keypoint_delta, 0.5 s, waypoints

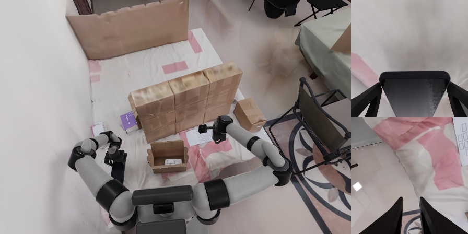R 207 988 470, -2 98 -18, 13 18 98, 21. L -377 1143 395, 1 96 -29, 100 0 4, 78. Camera 1228, -2 84 54, 100 2 0

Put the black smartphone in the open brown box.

R500500500501501505500499496 L500498501472500499527500501
